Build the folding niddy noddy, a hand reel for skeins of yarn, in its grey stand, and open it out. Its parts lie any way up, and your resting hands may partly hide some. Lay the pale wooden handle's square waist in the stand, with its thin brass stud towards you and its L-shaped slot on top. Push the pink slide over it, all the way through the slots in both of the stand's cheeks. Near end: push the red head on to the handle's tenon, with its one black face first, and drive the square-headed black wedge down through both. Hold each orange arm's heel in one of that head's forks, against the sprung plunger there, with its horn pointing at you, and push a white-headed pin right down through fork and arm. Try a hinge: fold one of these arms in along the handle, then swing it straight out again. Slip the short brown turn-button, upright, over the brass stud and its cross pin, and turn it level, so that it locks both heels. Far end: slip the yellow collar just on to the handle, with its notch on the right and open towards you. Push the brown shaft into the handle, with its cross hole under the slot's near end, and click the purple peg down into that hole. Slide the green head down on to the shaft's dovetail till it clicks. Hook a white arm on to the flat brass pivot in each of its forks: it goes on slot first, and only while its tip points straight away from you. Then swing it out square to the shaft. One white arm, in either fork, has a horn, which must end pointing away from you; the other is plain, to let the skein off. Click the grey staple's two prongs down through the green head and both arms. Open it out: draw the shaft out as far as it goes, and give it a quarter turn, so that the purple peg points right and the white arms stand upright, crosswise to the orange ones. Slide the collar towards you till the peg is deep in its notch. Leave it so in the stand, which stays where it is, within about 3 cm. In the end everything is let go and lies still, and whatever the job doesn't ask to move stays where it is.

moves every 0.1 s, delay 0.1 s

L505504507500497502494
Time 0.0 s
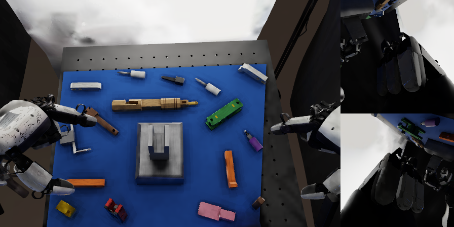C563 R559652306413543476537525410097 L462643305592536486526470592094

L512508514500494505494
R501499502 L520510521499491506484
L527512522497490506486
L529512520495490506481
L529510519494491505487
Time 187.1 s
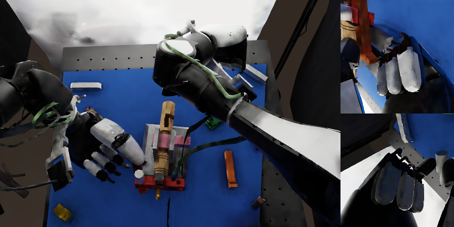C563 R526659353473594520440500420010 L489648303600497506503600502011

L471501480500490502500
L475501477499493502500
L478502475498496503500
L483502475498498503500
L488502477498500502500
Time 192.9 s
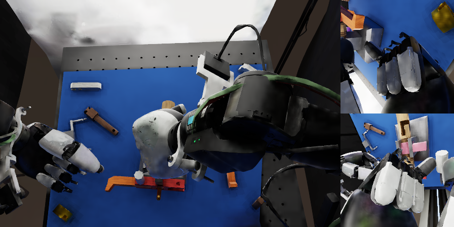C563 R516630303546588490588453495010 L472645300600497509501599516022

R479485470497466504500 L544460499512531500506
R481487472497470503500 L543458494509533501506
R483488475497473503500 L542458495509532502506
R487491482498480502500 L538463497510527502505
R491493488498487502500 L535467499510522501505
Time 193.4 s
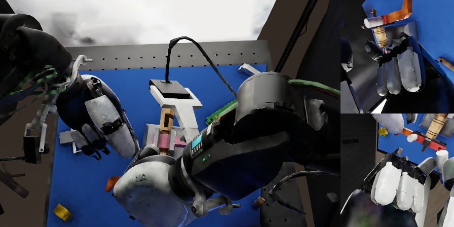C563 R507624290541591510580459544010 L489628300591503459511594532025

R494496494499493501500 L528478497508516501500
R497498498 L523486494507511501500
R498499500 L513494494504506500500
L505498496501503500500
hold
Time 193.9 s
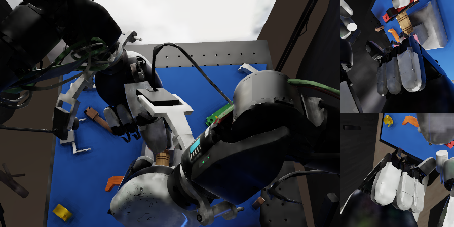C563 R505623288539591512576461551010 L500619299581510442518590540025

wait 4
L500504492
L501508483499498500500
L502509480
L502508481
L503505486
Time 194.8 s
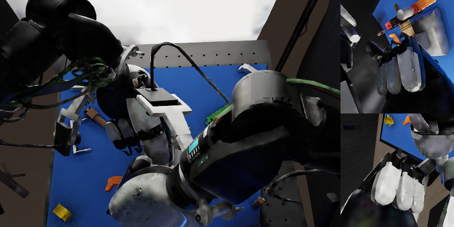C563 R505623288538591513576461551010 L501622294582510443517590539025

L504504487
L502503492500501500472
L500502496500501500472
L500501499500500500483
L500500500500500500492
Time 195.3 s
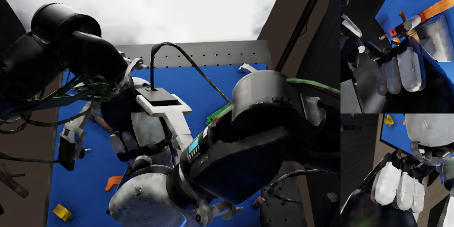C563 R505623288538591513576461551010 L502623290581509443517590539012

L500500500500500500492
L500500500500500500492
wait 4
R501500500500500500524
R500500500500500500524
R500500500500500500516
R501500500500500500511
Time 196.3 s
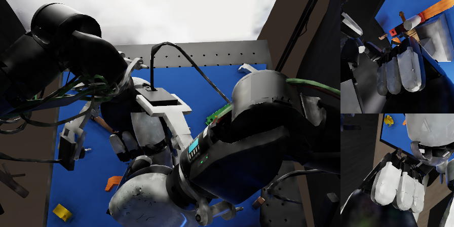C563 R505623288538591513576461551018 L502623290581509443517590539012

R501500500500500500508
R500500500500500500506
R500500500500500500505
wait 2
R499493494
R499486489
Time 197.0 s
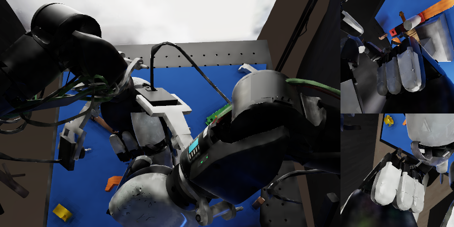C563 R505623288539591513576461551023 L502623290581509443517590539012

R498479486
R497477484
R496480487
R496484489
R498492494
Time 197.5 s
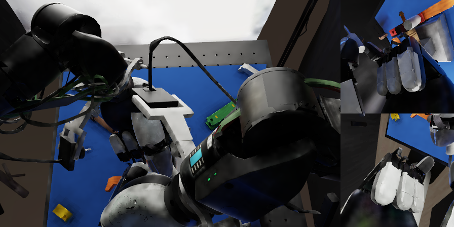C563 R505614282538592512577461551023 L502623290581509443517590539012

R499497497
hold
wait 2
R507497503504505501500
R515494507507511503500
R524494510510518506500
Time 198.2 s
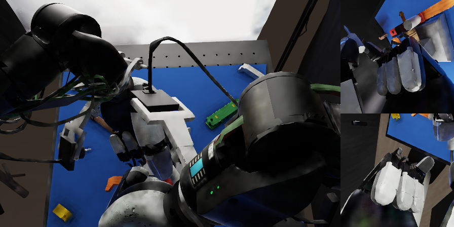C563 R506612281539591514578460547023 L502623290581509443517590539012

R530496513512524509500
R532506511510528512505
R532516510508531514505
R531526510506531516505
R531534510504530516505
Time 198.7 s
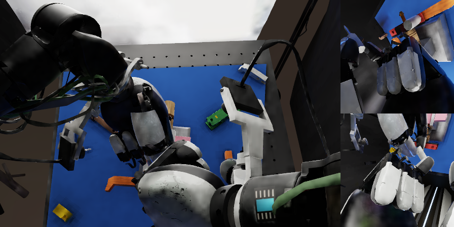C563 R518613287528595514596472502024 L502623290581509443517590539012

R532537514503528517505
R532538518504525517505
R528534522504516516505
R523530524505506514500
R513531518500495512505
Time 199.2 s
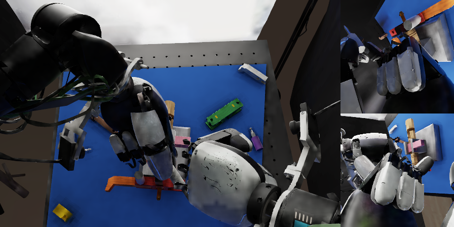C563 R527629295502599512594503465025 L502623290581509443517590539012

R506532514498485508500
R504540505490479504500
R505547502487472498500
R510552502484473493500
R514547507486479490500
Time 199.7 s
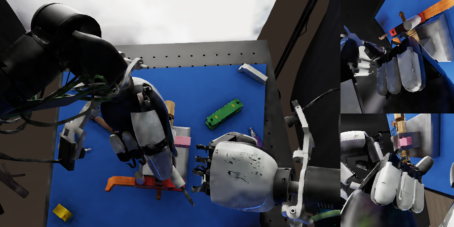C563 R530645299490599496599510489026 L502623290581509443517590539012

R509535510490487492500
R502527509494492494500
R498515505497496497500
R497507499498498500500
R498502498
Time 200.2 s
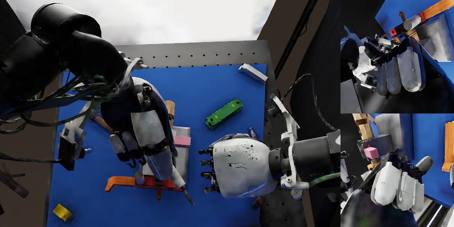C563 R534658303502599484600499504026 L502623290581509443517590539012

R500502498
R501502499
R500502498
R500501499
hold
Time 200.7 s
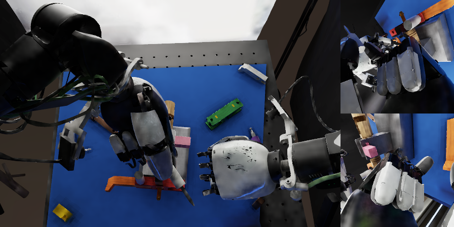C563 R533659302502598483600499504026 L502623290581509443517590539012

hold
L497507500506499501492
L494514500513499501492
L492518500522500500492
L491519501528501499492
L494512501531503496492
L497505500531504494492
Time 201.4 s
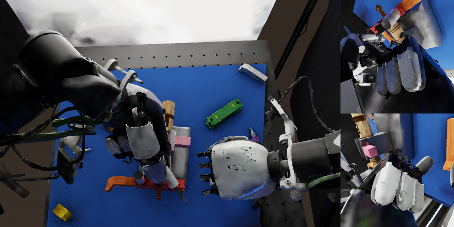C563 R533659302502598483600499504026 L500631292581529449516573567012

L501496500531505492492
L503491499531507491492
L505485499531509490492
L506481499530510490492
L506476500530511491492
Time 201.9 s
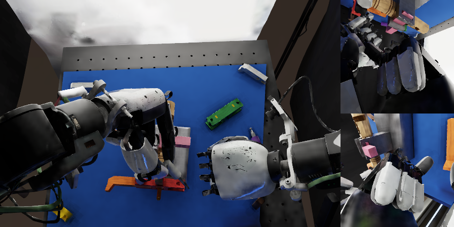C563 R533659302502598483600499504026 L502627294581544461530525592012

L506474500529512492492
L506474502529514494492
L504476504529515495492
L502479508527516498492
L499484511526518501492
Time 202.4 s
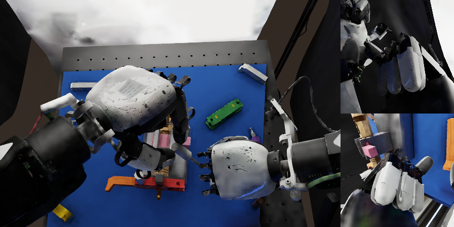C563 R533659302502598483600499504026 L505615297577555468552475582012

L501489514524520503492
L501495517522522506492
L501502517518525510492
L500507519519529514492
L501510518515530514492
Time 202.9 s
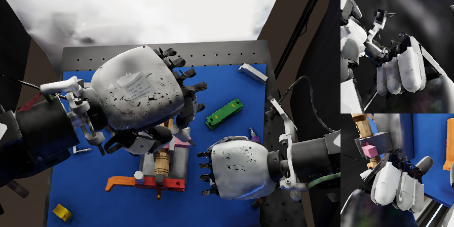C563 R533659302502598483600499504026 L504613302558574466579458545012

L503510514510529513492
L504510510507530514492
L506508507505530514492
L506503505503531514492
L506499503501531514492
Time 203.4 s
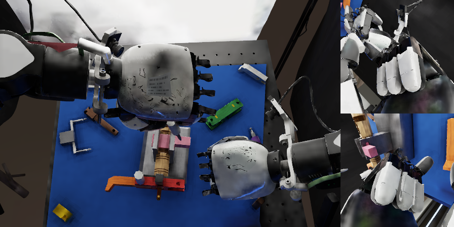C563 R533659302502598483600499504026 L503618308518589459597477494012

L506494501500528512492
L506490500499525511492
L505489499500520508492
L505490500500515506492
L504494499500508503492
